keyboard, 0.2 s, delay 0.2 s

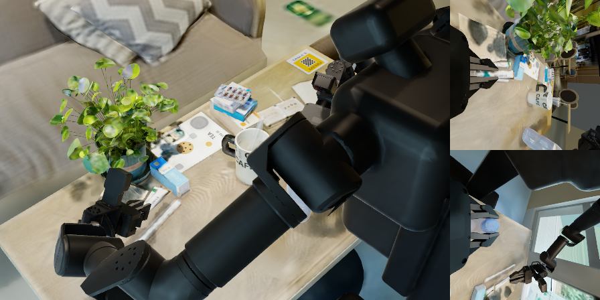R 176 933 886, -40 51 -77, -89 1 46, 33. L -197 1078 862, 39 55 73, 87 2 -48, 14. Camera 1164, 0 71 70, 100 0 0

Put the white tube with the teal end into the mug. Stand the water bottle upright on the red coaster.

R> d4 r2 w22 e3 x13 L> d8 r14 w5 k2 e3 j2 x14
